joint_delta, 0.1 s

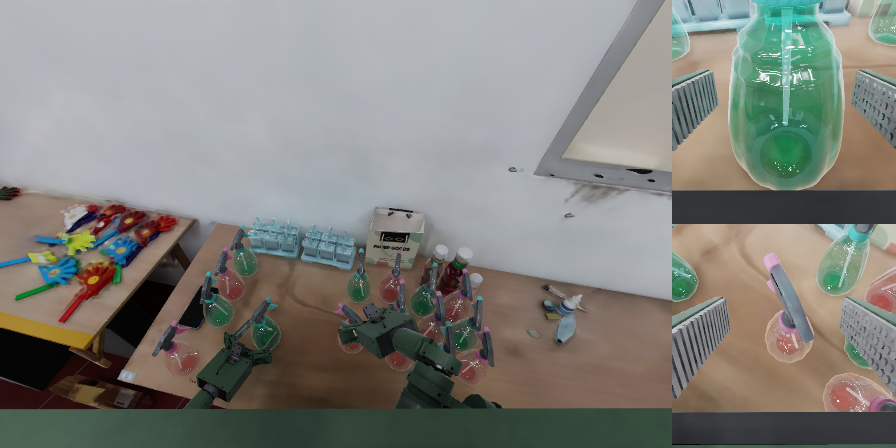R joints 103 -100 27 98 -15 -82 -144, 443 -55 226, 55 27 -79, 45 -90 0, 76. L joints -58 -102 106 -82 30 -13 -6, 482 216 79, 86 -35 -37, -38 -92 0, 85. Torso joints 368. Base. Camera 111 0 926, 69 0 -73, 0 -100 0

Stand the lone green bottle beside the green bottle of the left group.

R500500500500500500500499 L480493496520497500504496
